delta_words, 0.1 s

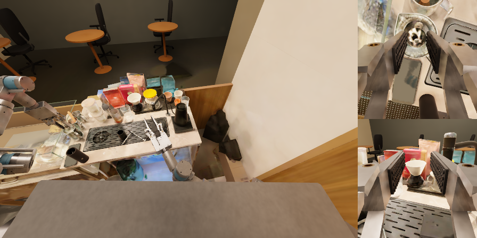R -172 551 436, -49 0 87, 87 0 49, 34. L -728 645 451, -7 99 13, 89 0 46, 26. Base. Camera 781, 0 78 62, 100 0 0

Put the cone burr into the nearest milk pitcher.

R right 0 tipaway 0 open 1 L left 1 down 10 tipaway 0 close 8 B500500500
